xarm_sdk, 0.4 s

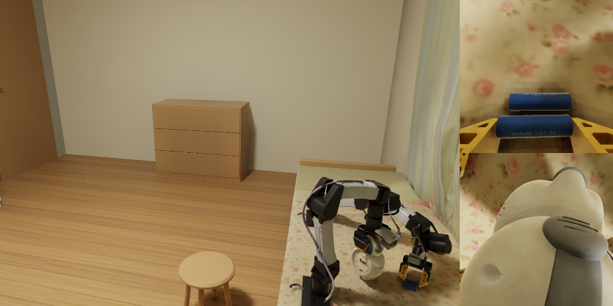R 184 -169 162, 2 4 -100, -71 -70 -4, 88. L 354 -166 25, -30 -68 -67, -92 39 2, 49. Camera -82 -1403 900, -23 93 -30, 97 24 0
right.set_servo_cartesian([184.0, -169.3, 162.2, -177.6, 0.5, -45.5])
right.set_gripper_position(793)
left.set_servo_cartesian([354.0, -165.8, 25.0, 178.4, -48.2, -111.7])
left.set_gripper_position(446)

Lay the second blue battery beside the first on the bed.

right.set_servo_cartesian([183.9, -169.2, 162.1, -177.6, 0.5, -45.4])
right.set_gripper_position(694)
left.set_servo_cartesian([350.9, -163.2, 15.1, 176.8, -47.9, -110.6])
left.set_gripper_position(402)
